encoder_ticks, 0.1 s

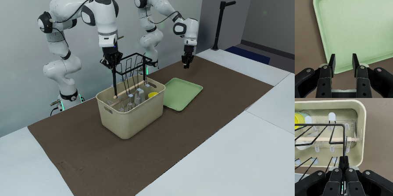R joints -5 -4 8 -89 5 85 1, 525 -344 396, -2 7 -100, 7 -99 -8, 4. L joints 4 -22 -10 -146 -26 132 10, 452 347 157, 16 -26 -95, 6 -96 27, 33. Camera 1403 -896 935, -61 55 -57, 67 75 0
1989,2007,2142,1040,2103,3010,2055,4,2096,1795,1938,386,1755,3548,2161,33

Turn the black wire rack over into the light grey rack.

1990,2004,2148,1034,2088,3026,2060,0,2125,1941,1926,413,1801,3614,2100,34
